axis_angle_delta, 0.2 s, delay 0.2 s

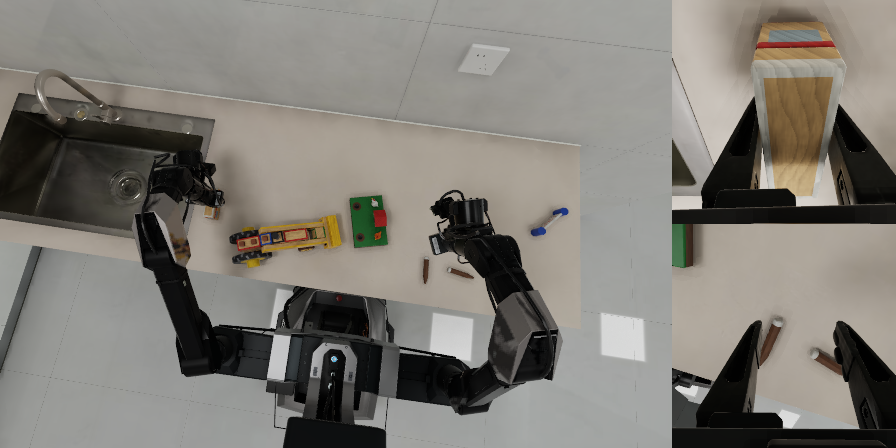R 387 -242 155, 25 6 -97, 40 -91 4, 46. L 429 448 21, 1 1 -100, 2 -100 -1, 31. Camera 239 20 950, 18 3 -98, 13 -99 -1

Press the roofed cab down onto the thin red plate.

right position: 0.0 0.0 0.0; gripper: 4.7
left position: -0.5 -0.5 4.2; rotation: -0.01 0.14 -0.99 4.3; gripper: 0.0
